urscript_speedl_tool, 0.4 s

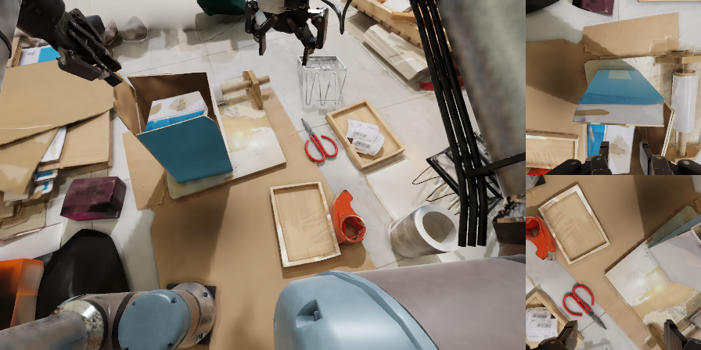R 33 356 434, 0 100 -1, -94 0 35, 87. L -302 339 383, 30 95 8, -25 0 97, 35. Camera 760, -2 91 42, 100 3 0

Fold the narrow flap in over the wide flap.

speedl(in_tool([0.000, 0.000, 0.000, 0.00, 0.00, 0.00]), a=5) # right
rq_move(0) # right
speedl(in_tool([0.055, -0.015, -0.004, 0.00, 0.00, 0.00]), a=5) # left
rq_move(155) # left
